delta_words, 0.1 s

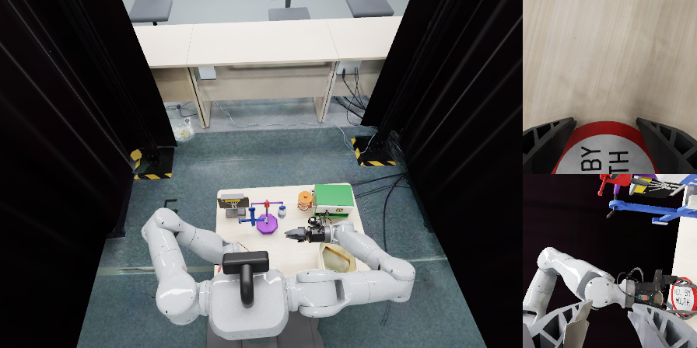R 97 1154 445, -100 6 2, 6 100 7, 40. L -118 1398 376, 16 99 5, 31 0 -95, 59. Camera 1414, -1 83 56, 100 2 0

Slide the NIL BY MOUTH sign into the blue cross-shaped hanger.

R right 0 open 1 L right 1 down 3 away 1 tipaway 0 open 1
